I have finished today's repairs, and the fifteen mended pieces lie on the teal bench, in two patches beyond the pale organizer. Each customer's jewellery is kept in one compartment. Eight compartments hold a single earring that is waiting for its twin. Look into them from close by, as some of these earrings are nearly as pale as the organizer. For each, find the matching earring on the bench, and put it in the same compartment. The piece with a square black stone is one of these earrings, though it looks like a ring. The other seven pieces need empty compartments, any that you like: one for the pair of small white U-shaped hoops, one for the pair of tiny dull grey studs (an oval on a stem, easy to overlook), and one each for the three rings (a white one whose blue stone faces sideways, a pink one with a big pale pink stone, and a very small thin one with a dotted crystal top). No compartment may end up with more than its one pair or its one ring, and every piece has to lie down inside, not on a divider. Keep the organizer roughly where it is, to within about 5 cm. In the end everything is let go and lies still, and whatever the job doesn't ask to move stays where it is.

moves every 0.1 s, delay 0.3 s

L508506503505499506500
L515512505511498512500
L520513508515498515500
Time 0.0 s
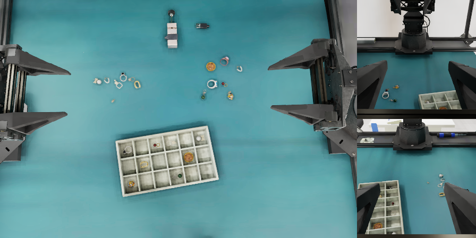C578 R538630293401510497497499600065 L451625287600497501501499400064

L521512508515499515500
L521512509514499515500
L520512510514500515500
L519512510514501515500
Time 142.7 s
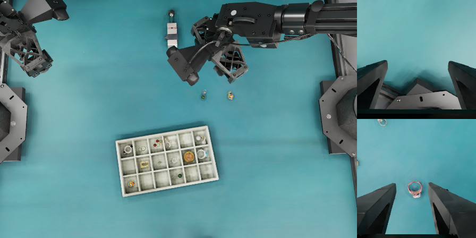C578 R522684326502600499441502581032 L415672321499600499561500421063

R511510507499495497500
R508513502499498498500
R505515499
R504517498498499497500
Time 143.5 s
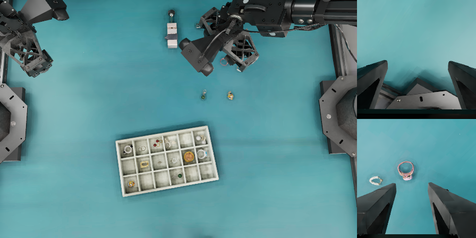C578 R526686332501600500435501576032 L415672321499600499561500421063

R505519494498499496500
R505517495498499495500
R505516495498499495500
R505514495498499496500
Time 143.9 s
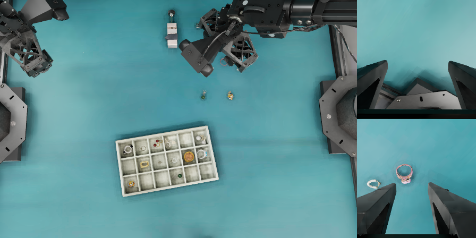C578 R526688332500600500435500576032 L415672321499600499561500421063

R504514495498499496500
R504514495498499496500
R504511495498499496500
R502507496
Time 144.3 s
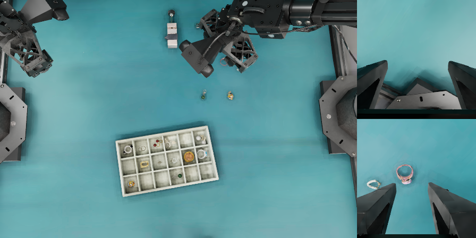C578 R527688332501600500435501576032 L415672321499600499561500421063

R501503497
hold
hold
hold
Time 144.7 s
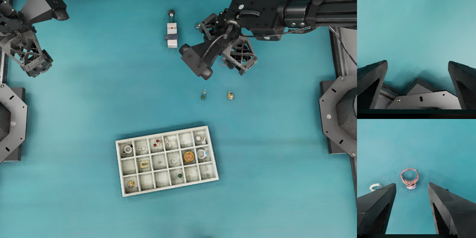C578 R528691331504600499435504576032 L415672321499600499561500421063

R500505499500502501500
R500508498
R500509498500503501500
R500507499
R500506500
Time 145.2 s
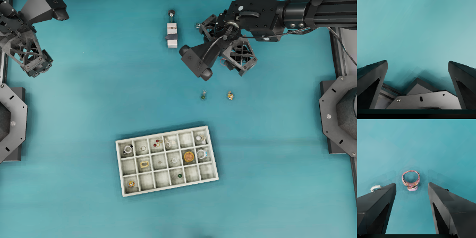C578 R528693331504600499436504576032 L415672321499600499561500421063

R500507500
R500506500
R500506500
R500505501
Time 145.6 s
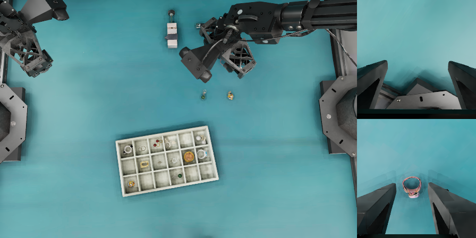C578 R528695331504600498436504577032 L415672321499600499561500421063

R501504500
hold
hold
hold
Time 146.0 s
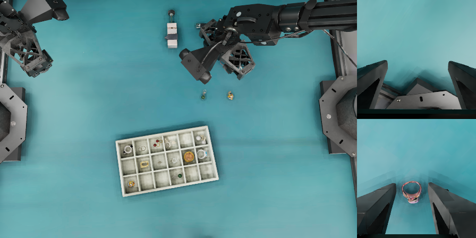C578 R528697331504600498437504577032 L415672321499600499561500421063

R500500500500501500479
R500499501500501500479
R500500500500501500488
R500500500500501500492
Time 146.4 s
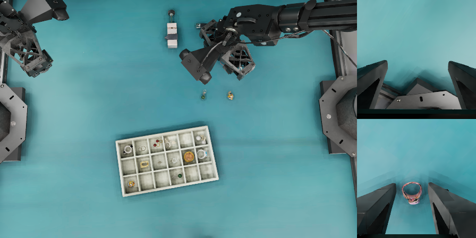C578 R528697330504600498437504577027 L415672321499600499561500421063

R500500500500500500492
R500499501500500500492
hold
hold
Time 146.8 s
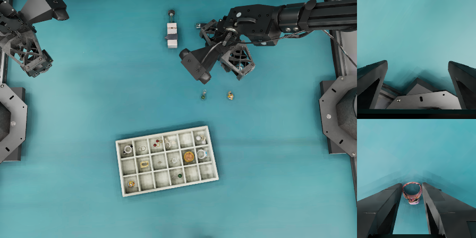C578 R528697330504600498437504578020 L415672321499600499561500421063

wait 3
R497492502
R494484502
R494476503
R495469503
R493471499501504502490
R491477494501508502490
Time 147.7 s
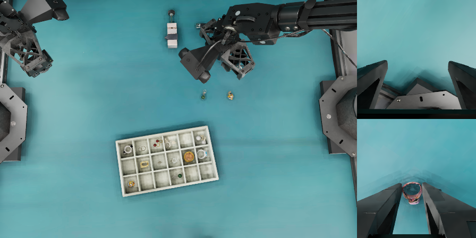C578 R528696330506600497438506578020 L415672321499600499561500421063

R485483480501510502490
R480485469502509502490
R481487472502505503490
R481489471501504503490
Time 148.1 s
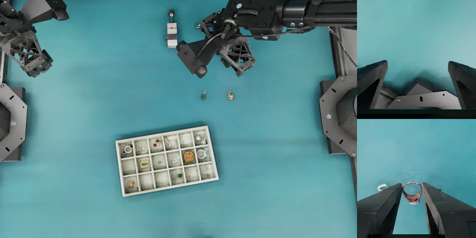C578 R527689329507600497444506582020 L415672321499600499561500421063

R480491470501506503490
R478491467501507502490
R478494463501506502490
R478497462501506501490
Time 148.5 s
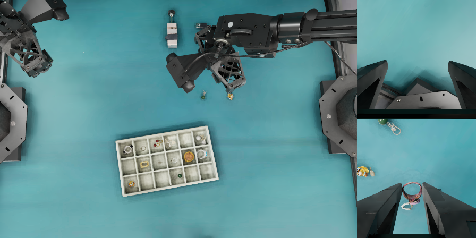C578 R522687319506600498452505587020 L415672321499600499561500421063

R479498463500506501490
R479498463500506501490
R479498463500506501490
R479498464500506501490
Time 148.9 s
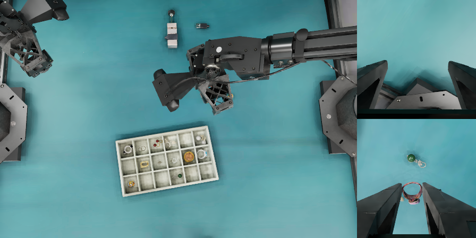C578 R516686307505600498460504592020 L415672321499600499561500421063

R479498462500506501490
R479498462500507501490
R480497465501506502490
R485497476501503502490
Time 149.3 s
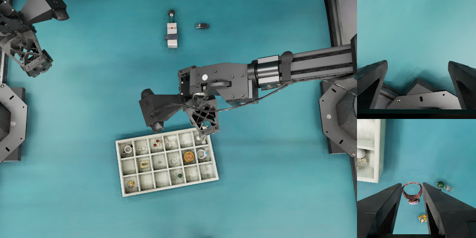C578 R509686293506600498470504595020 L415672321499600499561500421063

R487498480500504502490
R488498483500507502490
R488498483500507502490
R491501488500503502490
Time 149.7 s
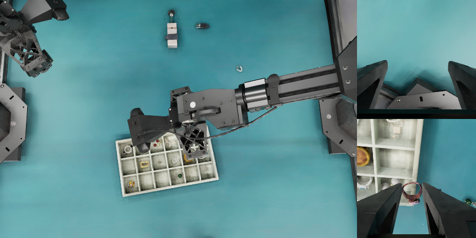C578 R505687284506600498476503597020 L415672321499600499561500421063

R494504494
R495505497
R496504499
R497504499
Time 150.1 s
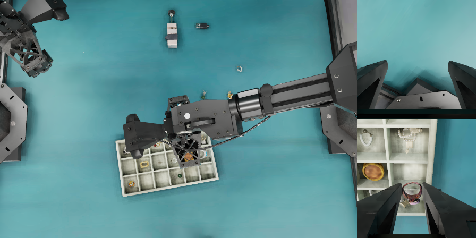C578 R503689279505600498482503598020 L415672321499600499561500421063

R497505501
R499507501
R499504501
R500502501
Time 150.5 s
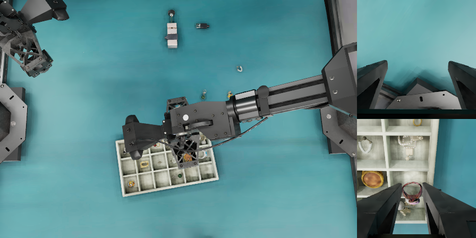C578 R502690279504600498482503598020 L415672321499600499561500421063

hold
hold
hold
hold
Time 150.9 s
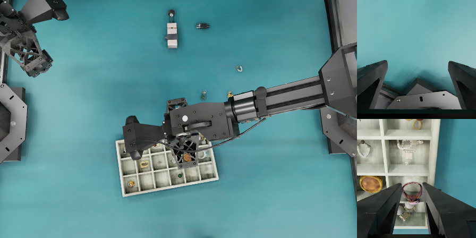C578 R502692279504600498482503598020 L415672321499600499561500421063

hold
hold
hold
R500499500500500500514
R499498500500500500506
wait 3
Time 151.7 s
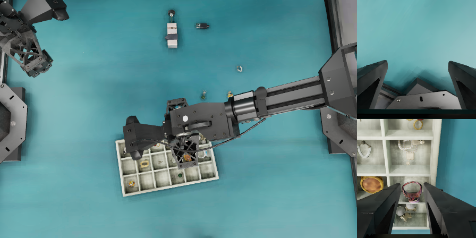C578 R502692279504600498482503598025 L415672321499600499561500421063

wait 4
R498499500
hold
hold
R497489500
R494479499
R498480503500508501500
R504486508500515501500
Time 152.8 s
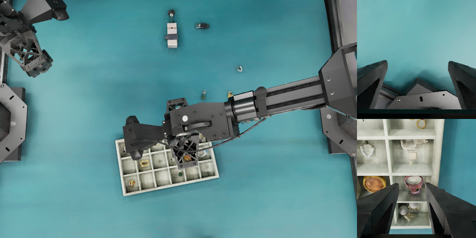C578 R502692279505600498482503598026 L415672321499600499561500421063

R513490519500518501500
R523495530501518500500
R521498529501514500500
R522498529500513500500
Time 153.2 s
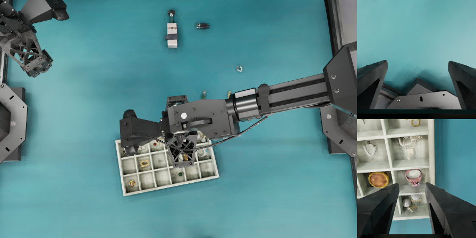C578 R502687280504600498493502600026 L415672321499600499561500421063

R526499530500513500500
R528500534500514500500
R520500524500510500500
R521501524500510499500
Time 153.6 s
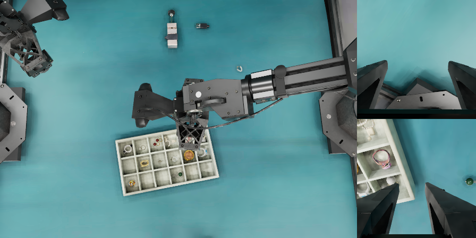C578 R509686290503600498510502599026 L415672321499600499561500421063

R525501526500511499500
R529501531500514500500
R521502524500510500500
R522503524500510499500
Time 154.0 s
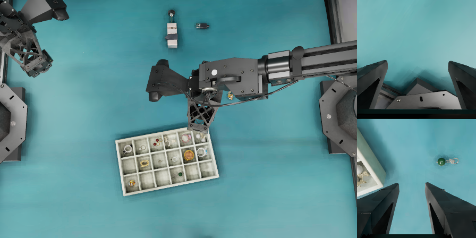C578 R516686299503600498523502597026 L415672321499600499561500421063

R526503526500511499500
R529503532500514499500
R522503524500510499500
R522504523500510499500
